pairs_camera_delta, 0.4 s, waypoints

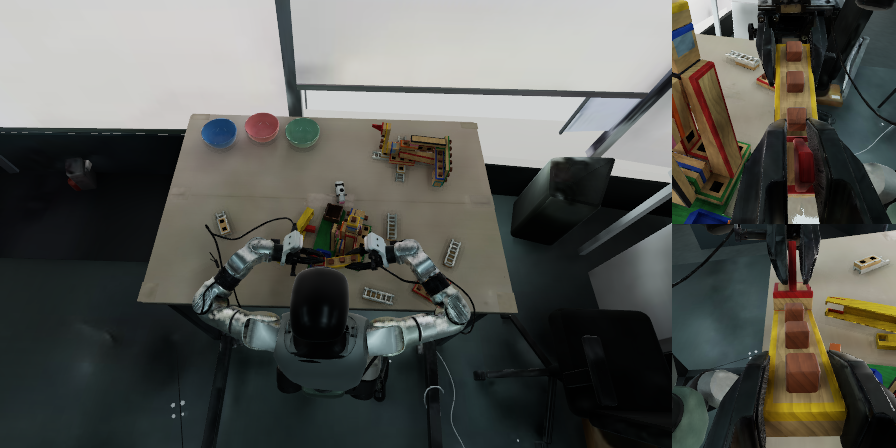R 36 103 1021, -96 16 24, 1 -81 59, 31. L -41 93 1008, 97 13 18, 0 82 -57, 11. Camera 1139, 2 -48 -88

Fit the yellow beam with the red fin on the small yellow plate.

R: position x=+0 y=+0 z=-1 rotation rx=+0.2 ry=-0.2 rz=+0.3 grip=-31 | L: position x=+0 y=-1 z=-2 rotation rx=-0.2 ry=+0.3 rz=+0.1 grip=+17
